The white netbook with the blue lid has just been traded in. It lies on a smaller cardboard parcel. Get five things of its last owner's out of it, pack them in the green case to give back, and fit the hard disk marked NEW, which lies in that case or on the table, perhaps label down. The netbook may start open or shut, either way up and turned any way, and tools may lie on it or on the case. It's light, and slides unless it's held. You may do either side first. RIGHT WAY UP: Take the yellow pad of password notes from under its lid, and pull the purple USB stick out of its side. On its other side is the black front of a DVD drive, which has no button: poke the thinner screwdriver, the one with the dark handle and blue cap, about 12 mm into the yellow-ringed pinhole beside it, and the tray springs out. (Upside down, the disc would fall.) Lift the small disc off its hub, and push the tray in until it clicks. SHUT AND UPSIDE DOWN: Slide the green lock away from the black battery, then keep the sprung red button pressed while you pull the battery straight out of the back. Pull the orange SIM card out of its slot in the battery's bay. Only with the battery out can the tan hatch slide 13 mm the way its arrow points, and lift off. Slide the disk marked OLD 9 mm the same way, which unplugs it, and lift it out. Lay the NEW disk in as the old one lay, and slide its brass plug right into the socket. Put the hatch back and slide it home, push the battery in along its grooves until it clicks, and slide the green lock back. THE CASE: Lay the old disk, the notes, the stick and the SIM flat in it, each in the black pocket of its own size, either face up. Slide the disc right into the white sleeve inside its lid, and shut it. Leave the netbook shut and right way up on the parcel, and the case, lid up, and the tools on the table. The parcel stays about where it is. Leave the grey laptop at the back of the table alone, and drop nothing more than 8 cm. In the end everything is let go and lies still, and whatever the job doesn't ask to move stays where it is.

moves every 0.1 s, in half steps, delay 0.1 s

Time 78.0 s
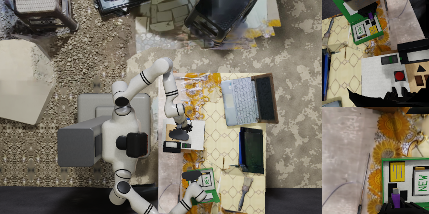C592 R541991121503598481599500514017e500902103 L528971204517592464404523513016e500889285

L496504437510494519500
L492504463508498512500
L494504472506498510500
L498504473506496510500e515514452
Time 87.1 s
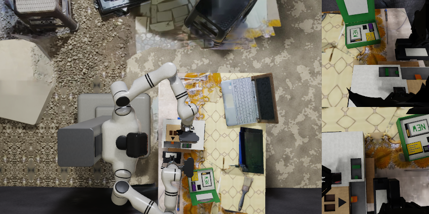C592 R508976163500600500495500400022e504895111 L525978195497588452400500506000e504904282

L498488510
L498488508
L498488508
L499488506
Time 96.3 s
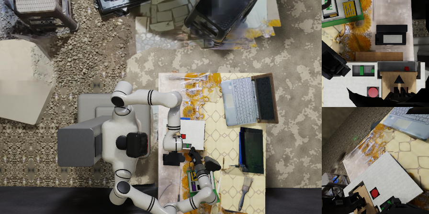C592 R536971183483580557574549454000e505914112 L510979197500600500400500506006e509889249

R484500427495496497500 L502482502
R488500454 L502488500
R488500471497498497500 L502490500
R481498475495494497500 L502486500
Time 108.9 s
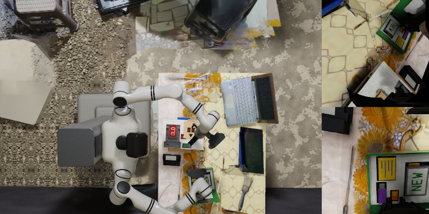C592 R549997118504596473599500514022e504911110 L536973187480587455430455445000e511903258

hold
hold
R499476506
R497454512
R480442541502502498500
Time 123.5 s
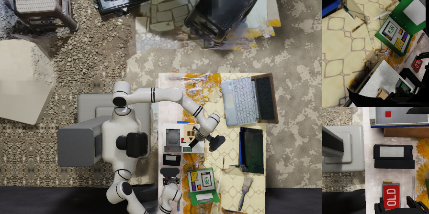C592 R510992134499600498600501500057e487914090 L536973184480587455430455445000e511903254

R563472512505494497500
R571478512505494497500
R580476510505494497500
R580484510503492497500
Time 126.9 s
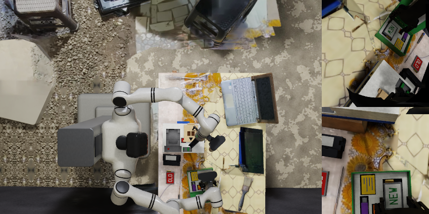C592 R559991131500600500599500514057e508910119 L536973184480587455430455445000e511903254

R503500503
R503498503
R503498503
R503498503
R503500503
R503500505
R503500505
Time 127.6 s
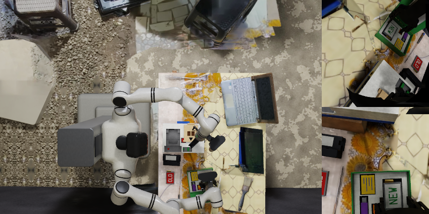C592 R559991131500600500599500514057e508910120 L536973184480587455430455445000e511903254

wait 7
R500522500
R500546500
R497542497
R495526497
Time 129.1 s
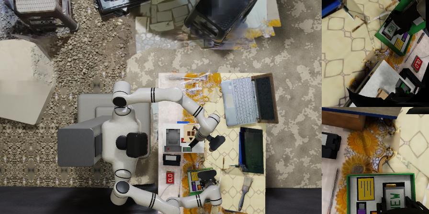C592 R560997132500600501599500515047e508913120 L536973184480587455430455445000e511903254

R498502498498500500487
R497502495500500500487
R497478493
R497454493
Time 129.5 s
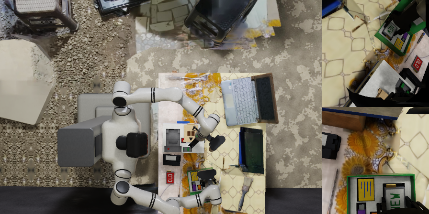C592 R560997133500600500599499515047e508913120 L536973184480587455430455445000e511903254

R470438507500504500490
R438436519
R424454509500504502490
R430470502500506502490
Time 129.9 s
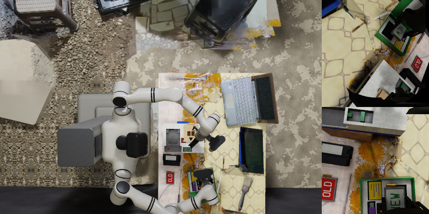C592 R552985136501600500599499513047e505909112 L536973184480587455430455445000e511903254

R432476509500504502490
R456486502
R457486507500504502490
R445482518500506500490
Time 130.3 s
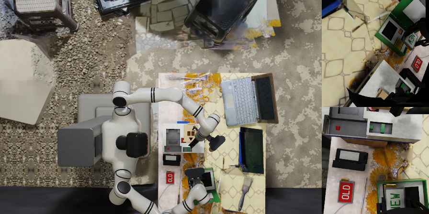C592 R541980138501600500599499510047e502908105 L536973184480587455430455445000e511903254

R435478524500504502490e491504486
R461488510e495504493
R463492518500502502490
R450488532500504500490
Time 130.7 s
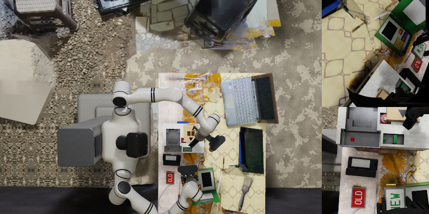C592 R531977143500600500600500507047e500908103 L536973184480587455430455445000e511903254

R439484542500504500490
R466490523
R467492527
R456488539500504502490
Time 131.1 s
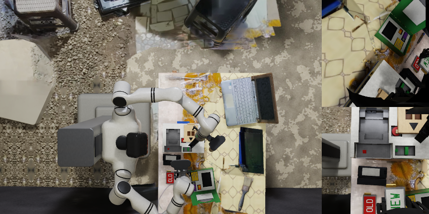C592 R523975149501600500600499504047e501907104 L536973184480587455430455445000e511903254

R447486552500502502490e517474526
R469492530e509474516
R477492536500500500490
R474492551
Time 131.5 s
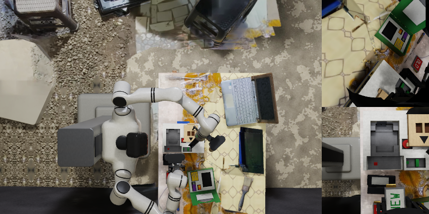C592 R515973158500600500600500501047e504904109 L536973184480587455430455445000e511903254

R464492566500500500490
R479496540
R490500543
R495504558
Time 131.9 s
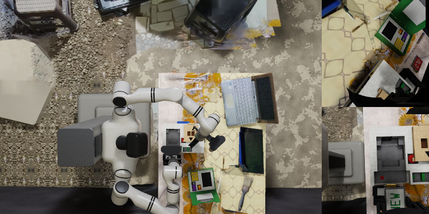C592 R510971167501600501600499500047e507902117 L536973184480587455430455445000e511903254

R495502575
R496502546
R500502543
R503504550
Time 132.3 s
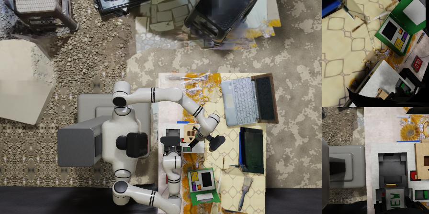C592 R510972179500600500600500500047e510901129 L536973184480587455430455445000e511903254

R502504556
R500504543
R501502525
R499502520
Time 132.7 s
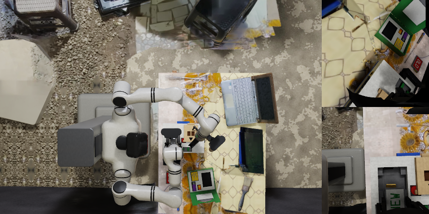C592 R510972188500600500600500500047e511901138 L536973184480587455430455445000e511903254

R501502521
R501502521
R502502517
R501504513
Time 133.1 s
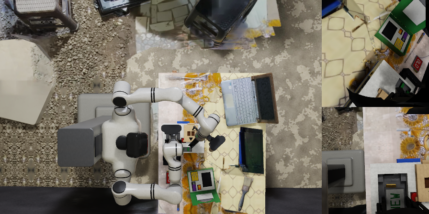C592 R510972193500600500600500500047e511901142 L536973184480587455430455445000e511903254

R501504513
R501502513
R503502513
R503502507
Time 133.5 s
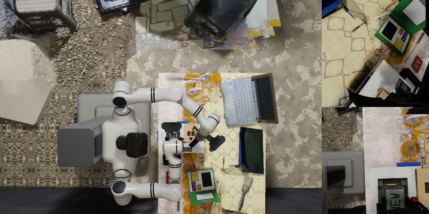C592 R511973195500600500600500500047e511901144 L536973184480587455430455445000e511903254

hold
hold
hold
R501516504501500488490 L499506494
R502532511501500478490 L497512487
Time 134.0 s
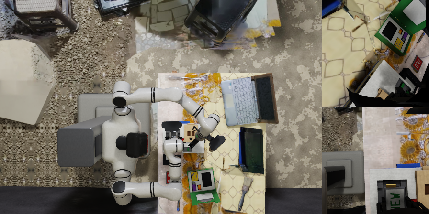C592 R511974196502600500600498499047e511901145 L536973184480587455430455445000e511903253

R498528508499498485490 L496516483
R500518502 L496516483
R495508495 L498514489
R488504491 L499512496
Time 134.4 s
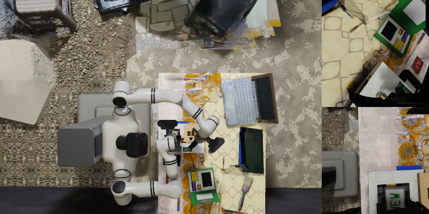C592 R511978197511599500599489500047e511903147 L536975181480587454430455445000e511905252

R492502490501500504490 L500510500
R497504493501500506490 L500512502
R501508496499502512490 L500512502
R500510498500502516490 L500512502
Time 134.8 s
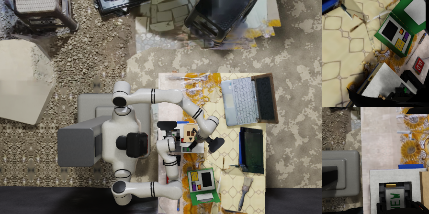C592 R510979196508600500600492501047e511903145 L536977181480587454430455445000e512905252

R500510500501502513490 L500512502
R502510500500502508490 L500512502
R503506507 L500512502
R503502513 L500512502
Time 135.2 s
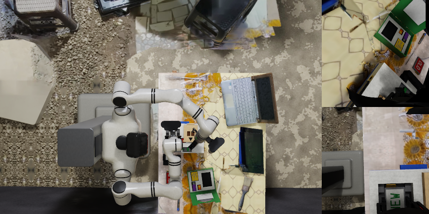C592 R510980196500600500600500500047e511905145 L536977181480586454430455445000e512905252

R502502517 L500512502
R502502519 L500512502
R502502517 L500512502
R502502517 L500512502
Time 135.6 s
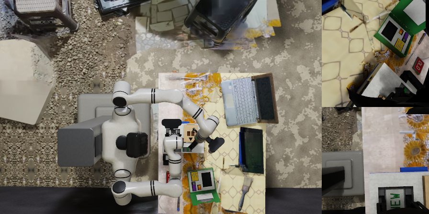C592 R510980198500600500600500500047e511905147 L536977181480586454430455445000e512905252

R502502511 L501502504
R502502511 L501496506
R502502511 L502492509
R500500508 L503486507
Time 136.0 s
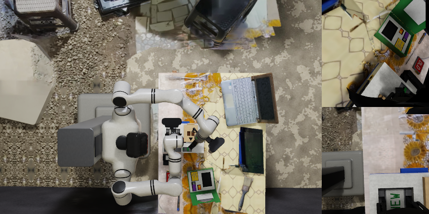C592 R511980199500600499600500500047e511905149 L536976181480587454430455445000e512905252

R500500508 L503484503
R500502508 L503484503
R500502508 L503484503
R500500508 L502490500
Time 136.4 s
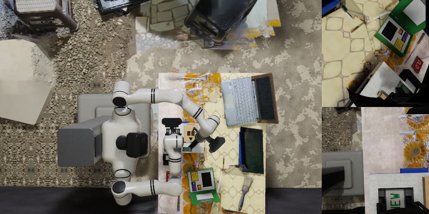C592 R511980199500600499600500500047e511905149 L536974182480587455430455445000e511904252

R500500508 L500494498
R500502508 L500498500
R501502506
R501500506
R501500506
R501502506
R501502506
R501500506
R501500506
R501502506
R501502506
R501500506
R499500504502500498514
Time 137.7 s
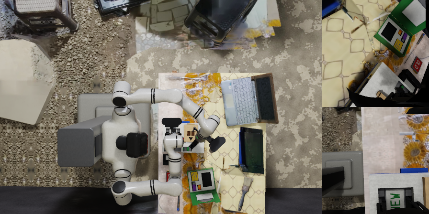C592 R511980199500600499600500500047e511905149 L536973182480587455430455445000e511903252

R500502502
R500502500502500500505
hold
hold
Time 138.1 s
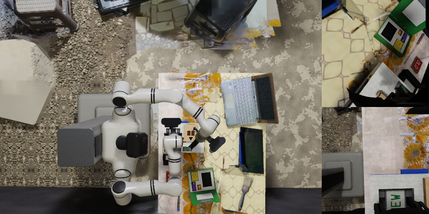C592 R510981200500600500600500500057e511905148 L536973182480587455430455445000e511903252

hold
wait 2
R500478500
R500456500
R498454473500510500500
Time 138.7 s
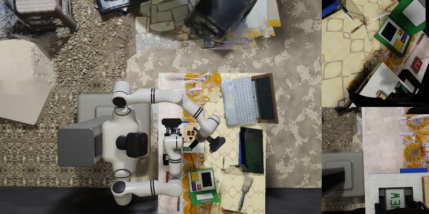C592 R510978200500600501600500500055e511904147 L536973182480587455430455445000e511903252

R496466444498520500500
R498478444498520500500
R496488444500520500500
R492496435500524500500
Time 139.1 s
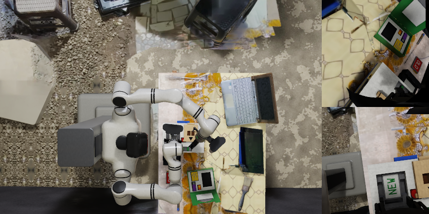C592 R510972191500600500599500488055e511901140 L536973182480587455430455445000e511903252

R495498431498526500500
R495496431498528500500
R494496429498530500500
R496498444500524500500
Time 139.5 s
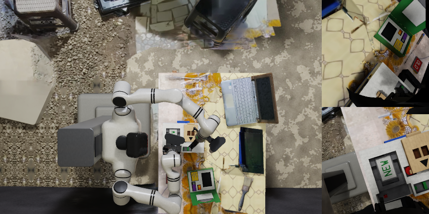C592 R508971178500600500595500469055e510901128 L536973182480587455430455445000e511903252

R500500457500526500479
R499500461500534500479
R499506469498538500486
R501512480498538498500
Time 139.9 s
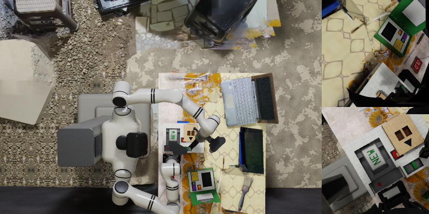C592 R508971169500600499586499449036e508901119 L536973182480587455430455445000e511903252

R501516486500536498500 L500492510506512493514
R504518484500536500500 L499482522513524487509
R504520484498536500500 L501476525516528485512
R502520484498536500500 L500476527516528485505
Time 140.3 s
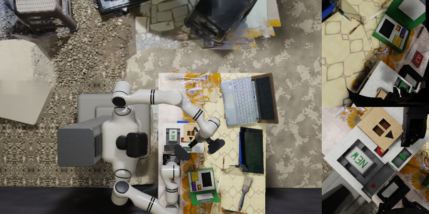C592 R508975166501600498569498427035e507902116 L536971185480590462421462451010e511900249

R501520486500536500500 L498482526516528485500
R502522484500538500500 L500484527514528485500
R502522484498538500500 L502492527514528485500
R502522484498536500500 L502496527516528483500
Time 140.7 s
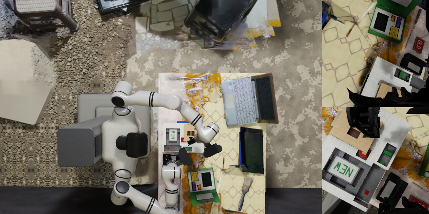C592 R508979163500600498546498411035e506904113 L536967191483595475409475466013e510895245

R501522486500536500500 L500502527516528483500
R501522486500538500500 L500506527516528485500
R501520486498534500500 L502512525513526487500
R501518488498528500500 L502512519511522488500
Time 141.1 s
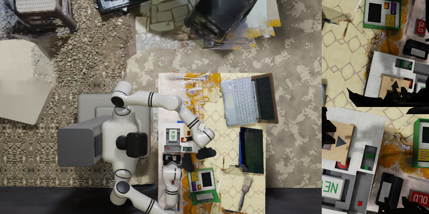C592 R509983160500600497520497402035e505906111 L535968196490599488402488483013e509892245

R500514492500522498500 L502510517509518490500
R499508496500512500500 L504506511506510493500
R501508494500510500500 L504506509505508495500
R501510494500514500500 L504508511506510493500
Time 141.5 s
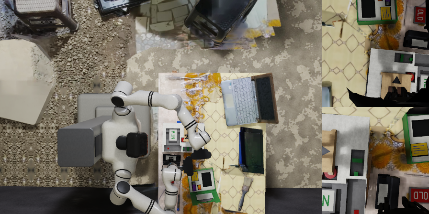C592 R509985158500600497507497400035e504907109 L535970199495600495400494493013e509891246

R500510492500518500500 L499510512508514492500
R499510494498518500500 L501510513508512492500
R499508494498512500500e498514498 L504506509505508495500
R500504498e498512500 L503502505
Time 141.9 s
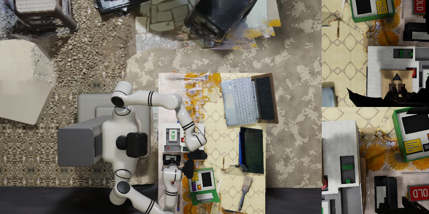C592 R509987157500600496496496400035e503908108 L535972201499600499400499501013e509891247

hold
hold
hold
R499518496 L500512500
R497536493 L498524498
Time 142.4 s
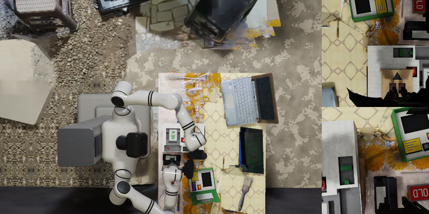C592 R509988156500600496494496400035e503910108 L535972202500600500400500502013e509891247

R495538495 L498524498
R498530500 L498520498
R500516502502498500475 L498514500500500500495
R498506502502500500475 L498510500500500500495
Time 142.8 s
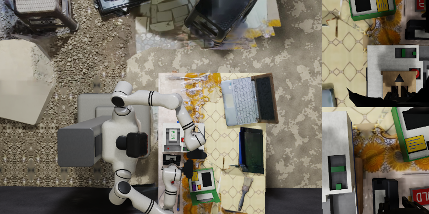C592 R509994155500600496494496400035e502913107 L535976201500600500400500502013e510893247

R500500500500500500483 L498504500500500500488
R500500500500500500488 L498502500500500500491
R500500500500500500488 L498502500500500500495
R500500500500500500488 L500502500500500500495
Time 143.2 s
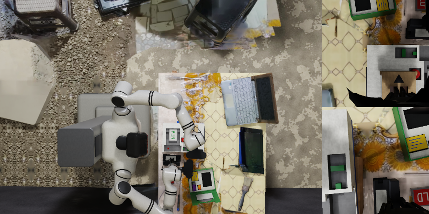C592 R509995156500600497495497400022e502914107 L535977201500600500400500502006e510893247

L500502500500500500495
L498494500
L498486500
R500478500 L474478490
R500456500 L448474478
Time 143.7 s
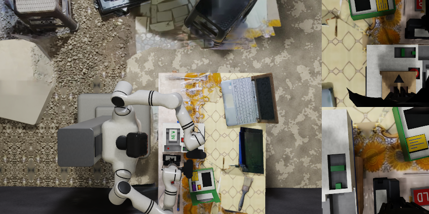C592 R508994156499600497494497400022e502913107 L534975201500600500400500501006e510892247

R504466501 L460482485
R503470478 L462494487
R502464464502498498490 L451502483
R503464458 L446502477
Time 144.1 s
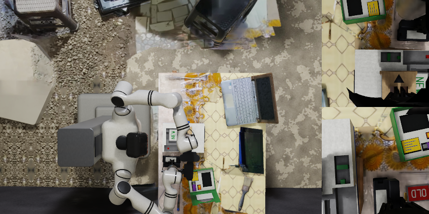C592 R509987154500600497496497400022e501909105 L525973198500600500400500501006e509889248

R500480473 L470500487
R499488475500500500490 L476500490
R499488475 L474500488
R500488473502500500490 L474500488e501506494
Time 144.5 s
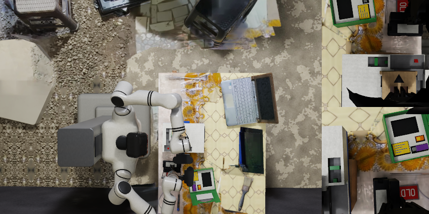C592 R509983148500600498496498400022e497906099 L518973196500600500400500501006e509889247

R499490479 L478500489e501508494
R500494482 L481504496
R501494486500498500490 L483502494
R499494487 L485500493
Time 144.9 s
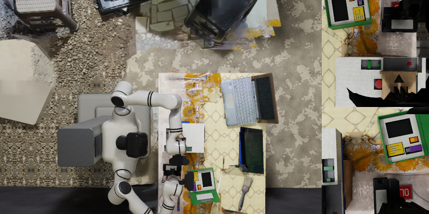C592 R509981144500600499497499400022e494904095 L514973194501600500400501501006e509889246

R499494485 L483500492
R499494485502500500490 L483502492
R500496490 L489502493
R501498496 L495500495
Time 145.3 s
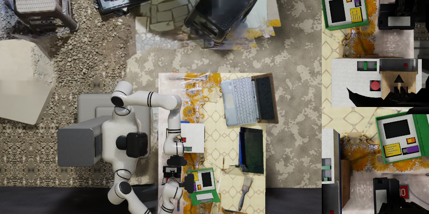C592 R509980142500600500498500400022e492904093 L511973193501600500400501501006e508889245

L497500497
L497500497
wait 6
L502508498499502494495
L502516498499502485495
